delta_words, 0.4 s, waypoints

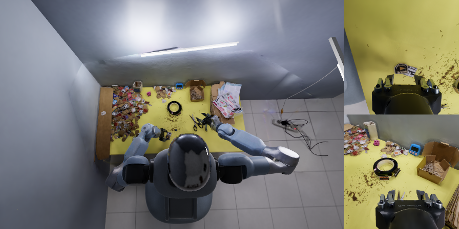R 214 1282 445, -44 67 59, 79 -1 61, 56. L -38 1369 301, 40 91 9, -2 -9 100, 54. Camera 1408, 0 94 33, 100 0 0

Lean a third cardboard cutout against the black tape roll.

R left 1 tipaway 0 open 1 L right 2 down 10 near 3 tipnear 3 ccw 5 tipright 1 close 1
